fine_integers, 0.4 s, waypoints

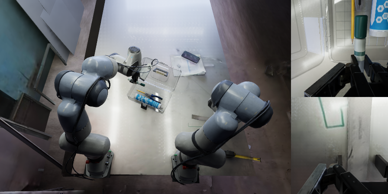R 287 -566 10, -1 0 -100, 99 -12 -1, 62. L 524 82 127, -1 1 -100, -93 38 1, 17. Camera -169 -17 1214, 46 1 -89, 5 -100 1
28653,-56615,1033,-23453,-20846,87,6168,52405,8180,12658,-17556,26043,209,1720

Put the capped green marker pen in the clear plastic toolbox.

28477,-56402,1235,-23442,-20839,56,6165,48658,3243,7440,-17530,26100,-105,0
